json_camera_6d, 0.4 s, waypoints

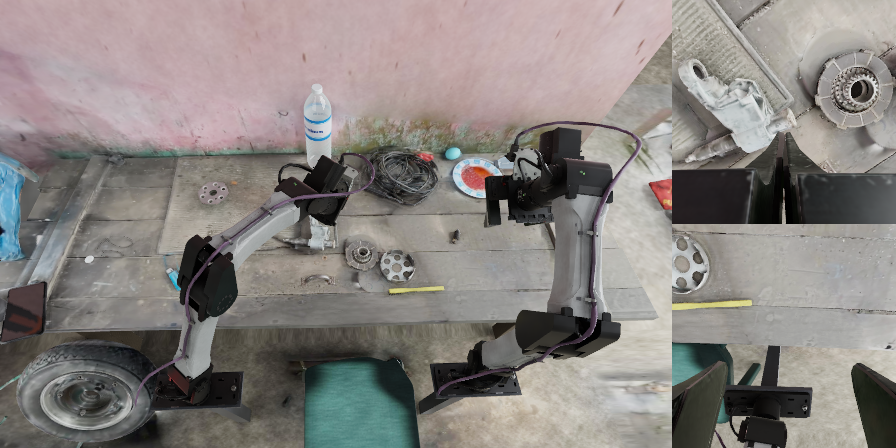R 380 -8 818, -4 12 99, 100 -4 5, 87. L -7 -17 997, 35 3 94, 82 48 -32, 0. Camera 977, 1 -54 -84
{"right": {"position": [0.380, -0.008, 0.818], "rotation": [-0.042, -0.993, 0.114, 0.998, -0.037, 0.047], "gripper": 0.087}, "left": {"position": [-0.007, -0.017, 0.997], "rotation": [0.457, -0.879, -0.138, 0.818, 0.477, -0.321], "gripper": 0.000}}

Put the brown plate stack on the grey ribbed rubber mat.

{"right": {"position": [0.380, -0.008, 0.818], "rotation": [-0.042, -0.993, 0.114, 0.998, -0.037, 0.047], "gripper": 0.087}, "left": {"position": [0.037, -0.001, 0.971], "rotation": [0.517, -0.839, -0.169, 0.764, 0.541, -0.352], "gripper": 0.039}}
